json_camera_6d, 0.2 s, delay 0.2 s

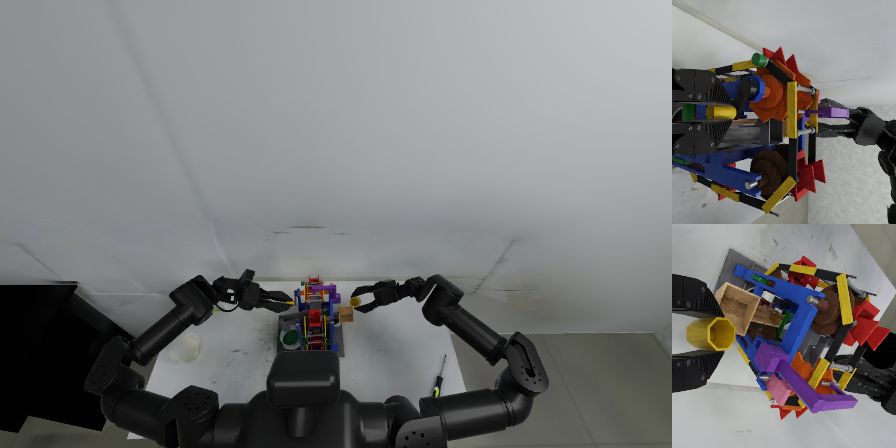R 78 290 1069, -67 39 62, -28 -92 28, 35. L -176 292 1053, 85 30 43, 8 74 -67, 16. Camera 1232, 2 -67 -74
{"right": {"position": [0.078, 0.290, 1.069], "rotation": [-0.683, -0.011, -0.730, -0.281, -0.919, 0.276], "gripper": 0.035}, "left": {"position": [-0.176, 0.292, 1.053], "rotation": [0.516, -0.604, -0.607, 0.078, 0.740, -0.669], "gripper": 0.016}}

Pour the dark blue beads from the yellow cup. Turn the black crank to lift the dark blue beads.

{"right": {"position": [0.115, 0.328, 1.079], "rotation": [-0.682, -0.208, -0.702, -0.080, -0.932, 0.355], "gripper": 0.000}, "left": {"position": [-0.175, 0.277, 1.028], "rotation": [0.514, -0.600, -0.614, 0.074, 0.743, -0.665], "gripper": 0.010}}
